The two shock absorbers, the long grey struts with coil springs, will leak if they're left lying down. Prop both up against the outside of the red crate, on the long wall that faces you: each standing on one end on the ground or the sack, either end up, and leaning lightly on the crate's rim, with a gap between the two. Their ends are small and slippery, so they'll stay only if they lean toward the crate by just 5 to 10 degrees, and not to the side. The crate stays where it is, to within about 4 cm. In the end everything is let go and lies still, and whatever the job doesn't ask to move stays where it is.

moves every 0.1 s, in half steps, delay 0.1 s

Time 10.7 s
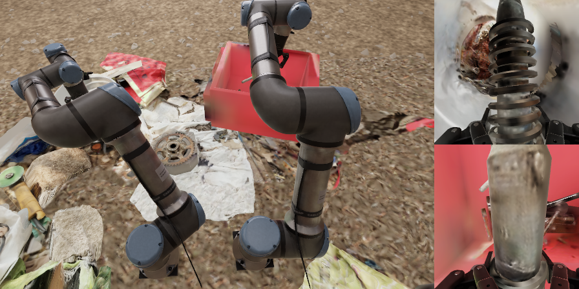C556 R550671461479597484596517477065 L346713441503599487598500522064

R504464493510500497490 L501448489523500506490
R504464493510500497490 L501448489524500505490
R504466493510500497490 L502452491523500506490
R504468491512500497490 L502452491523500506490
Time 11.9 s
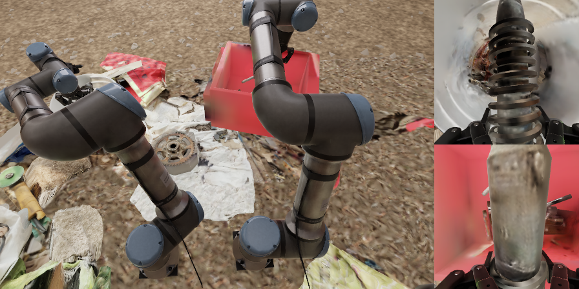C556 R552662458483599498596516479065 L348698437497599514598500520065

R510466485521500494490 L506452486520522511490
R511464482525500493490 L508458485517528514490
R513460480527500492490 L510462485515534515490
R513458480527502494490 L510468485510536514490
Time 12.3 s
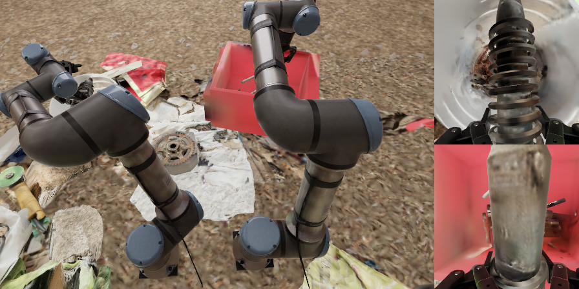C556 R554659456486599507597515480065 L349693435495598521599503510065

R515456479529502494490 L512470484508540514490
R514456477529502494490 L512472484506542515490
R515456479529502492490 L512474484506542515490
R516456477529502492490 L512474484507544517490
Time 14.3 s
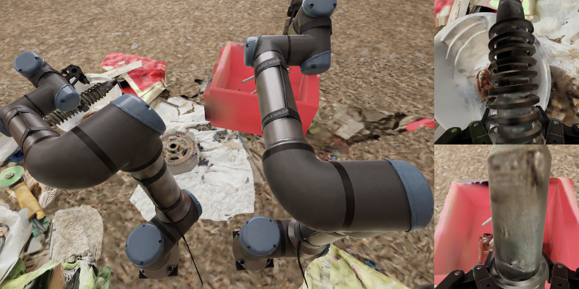C556 R562640446499584554598511485065 L356683426492593536575529441065

R506480492512500497490 L503488495504514505490
R504480493512502497490 L503488497504514505490
R504482493510500497490 L501488498504512505490
R504482493510500497490 L501490498502512506490
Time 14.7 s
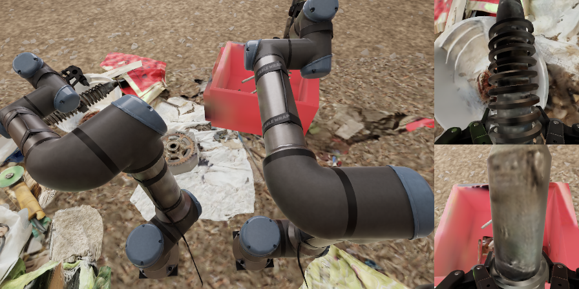C556 R563638445500582557598510485065 L356682425493592537571531437064

R502484493508500498490 L501490498502510506490
R503484495508500498490 L501490498501510504490
R503484495508500498490 L502490499503508503490
R503484495508500498490 L502490499503508503490
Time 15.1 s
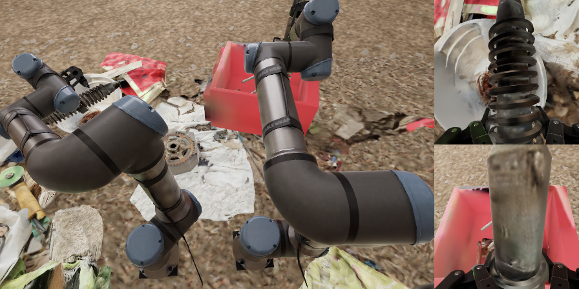C556 R563637444501581559598510485065 L357682425493592538568532434064

R503486495508500498490 L502492499503508503490
R503486495508500498490 L501492498501508504490
R501486496508500498490 L501490498501508504490
R501486496508500498490 L499490498501508504490
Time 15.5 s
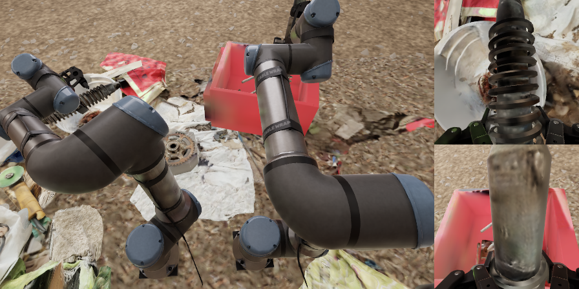C556 R564636444501579561599509486065 L357681424493592539565533432064

R501486496506500500490 L502490499501508504490
R503486495506500500490 L502492499503508503490
R503484495506500500490 L502492499503508503490
R503486495 L500492500503506503490
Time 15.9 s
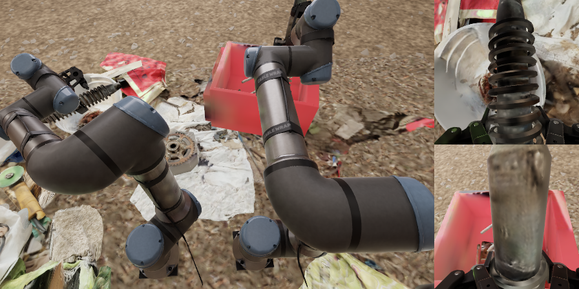C556 R564635443502578562599509486065 L357681424493592539563534430064

R503488495 L500492500
R501490498 L498492501
R499492498 L498494501
R499492498 L498494501
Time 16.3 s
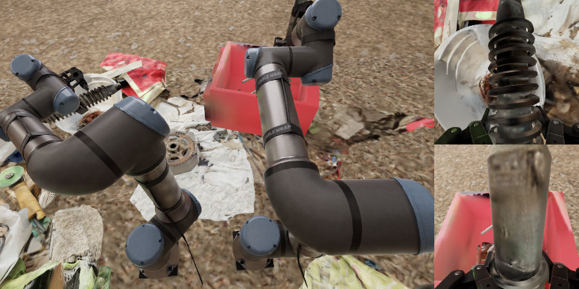C556 R564635443502578563599510486065 L358681424493592540561535429064

R499492498 L498496501
R499492498
R500494500
hold
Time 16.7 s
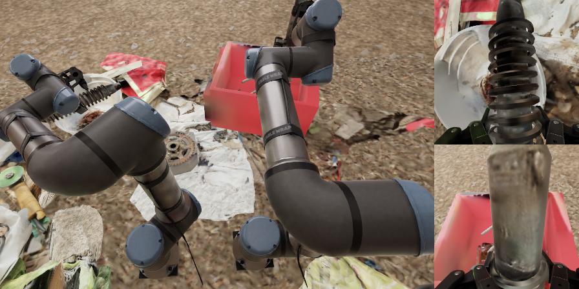C556 R564634443501577564599510486065 L357680424493591540561536429064

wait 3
L506502505500502500490
L517504514501510504490
L537508529505522509490
L565512546509536516490
L595516562514552525490
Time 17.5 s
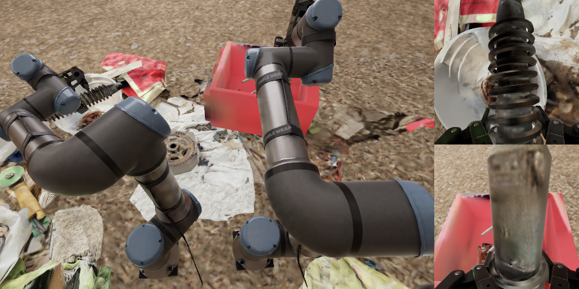C556 R564634443502577564599510486065 L360681426493591542556538427064

L625518574518566532490
L655518582522578541490
L685518586525590549490
L714518584529600556490
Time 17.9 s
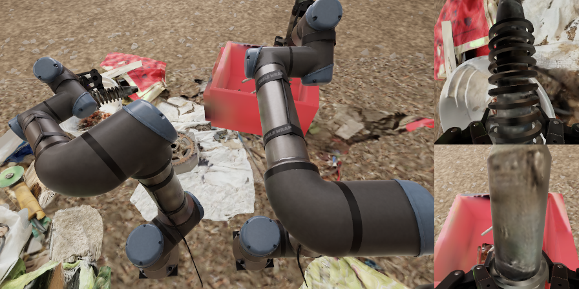C556 R564634443502577564599510486065 L375683435493586550528550418064

L742516574533608563490
L765512561538614568490
L711508539530588554490
L723504523533590555490
